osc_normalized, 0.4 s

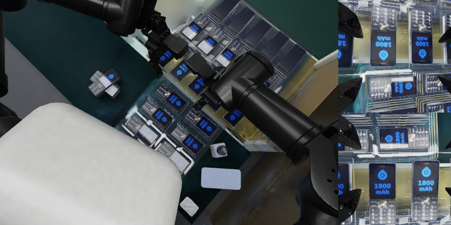R 420 5 107, 2 15 -99, 100 0 2, 78. L 419 187 105, 1 -33 -94, -100 0 -1, 78. Camera 183 -34 891, 13 12 -99, 69 -73 0

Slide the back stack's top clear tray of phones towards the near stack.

[-0.143, 0.034, 0.001, 0.000, 0.000, 0.000, 0.18, -0.144, 0.034, 0.000, 0.002, -0.018, -0.002, 0.18]
